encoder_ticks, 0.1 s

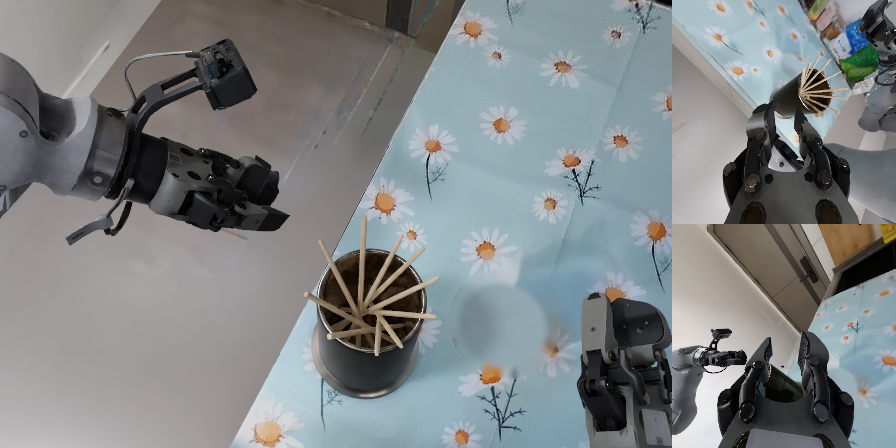R joints -83 -78 89 -130 -31 7 34, 476 -135 251, 87 48 13, 45 -63 -64, 37. L joints 47 -40 -74 -108 -3 1 -74, 452 167 209, 35 -71 -61, -61 -67 43, 21. Camera 229 -10 757, 39 19 -90, 43 -90 0
1099,1159,3059,567,1699,2124,2431,37,2586,1597,1208,814,2010,2061,1208,21

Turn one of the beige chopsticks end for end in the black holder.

1111,1110,3024,568,1702,2125,2393,36,2504,1584,1270,840,1997,2091,1196,20
